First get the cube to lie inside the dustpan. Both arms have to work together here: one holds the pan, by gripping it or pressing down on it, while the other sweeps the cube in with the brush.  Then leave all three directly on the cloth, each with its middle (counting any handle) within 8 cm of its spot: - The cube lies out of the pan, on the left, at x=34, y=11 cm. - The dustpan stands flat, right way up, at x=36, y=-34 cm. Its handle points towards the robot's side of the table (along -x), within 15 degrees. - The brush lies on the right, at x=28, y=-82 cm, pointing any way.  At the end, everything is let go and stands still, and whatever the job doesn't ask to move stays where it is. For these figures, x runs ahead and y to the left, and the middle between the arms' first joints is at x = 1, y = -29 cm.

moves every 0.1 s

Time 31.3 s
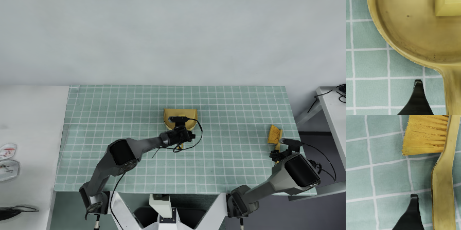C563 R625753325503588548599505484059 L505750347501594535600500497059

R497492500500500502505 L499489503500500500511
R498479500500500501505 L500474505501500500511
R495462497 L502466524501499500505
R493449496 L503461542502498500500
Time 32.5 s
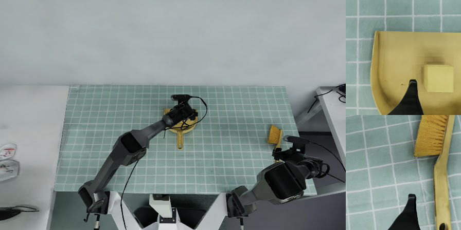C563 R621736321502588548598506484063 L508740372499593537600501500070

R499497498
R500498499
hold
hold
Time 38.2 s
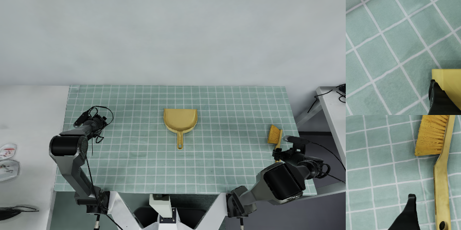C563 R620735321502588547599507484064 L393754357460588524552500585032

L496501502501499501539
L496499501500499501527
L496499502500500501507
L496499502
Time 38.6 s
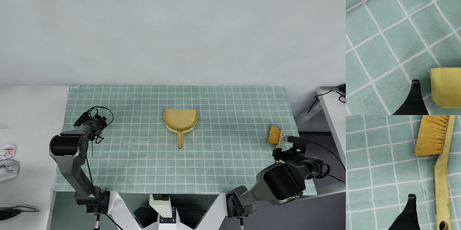C563 R620735321502588547599507484064 L393754357460588525552500585065

L497499502
L497498502
L498486501
L499474501
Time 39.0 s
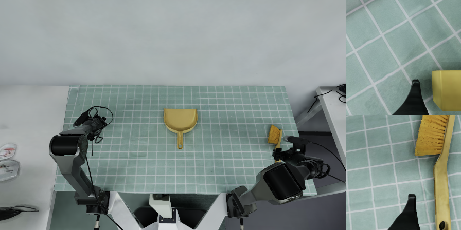C563 R620735321502588547599507484064 L393753357460588524553501585065

L501459496
L502449491
L504454484
L506463480
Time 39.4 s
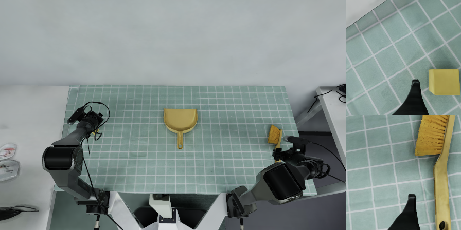C563 R620735321502588547599507484064 L392739354459588525553500585065

L506478486
L505490491
L504497494
L503498496
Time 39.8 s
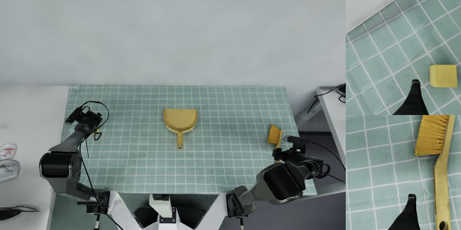C563 R620735321502588547599507484064 L393735352459588525552500585065

L503498496
L503498496
L502499497
L501500498
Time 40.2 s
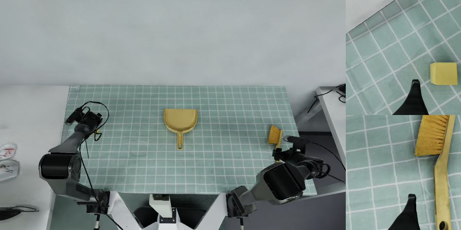C563 R620735321502588547599507484064 L394735352459588525552500585065

hold
hold
hold
hold
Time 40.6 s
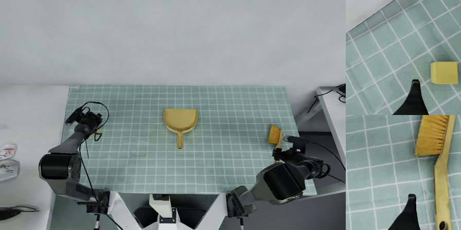C563 R620735321502588547599507484064 L394735351459588525552500585065

hold
hold
hold
hold
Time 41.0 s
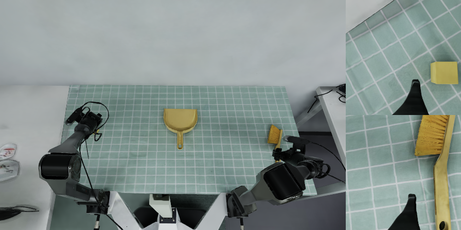C563 R620735321502588547599507484064 L394735351459588525552500585065

hold
hold
hold
hold
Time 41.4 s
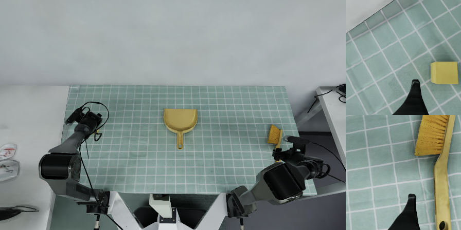C563 R620735321502588547599507484064 L394735351459588525552500585065

done
